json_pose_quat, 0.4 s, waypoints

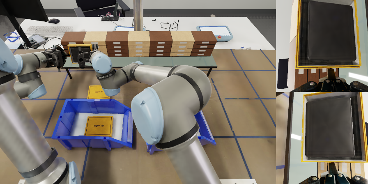R 729 247 187, 81 34 -47, 50 1 86, 0. L 728 403 185, 81 -33 -48, -51 0 -86, 0. Camera 0 0 759, 62 0 -78, 0 -100 0
{"right": {"position": [0.729, 0.247, 0.187], "rotation": [0.241, 0.541, 0.667, 0.452], "gripper": 0.000}, "left": {"position": [0.728, 0.403, 0.185], "rotation": [0.243, -0.547, 0.663, -0.450], "gripper": 0.000}}

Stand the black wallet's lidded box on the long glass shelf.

{"right": {"position": [0.756, 0.248, 0.175], "rotation": [0.241, 0.540, 0.667, 0.453]}, "left": {"position": [0.755, 0.402, 0.174], "rotation": [0.239, -0.551, 0.663, -0.448]}}
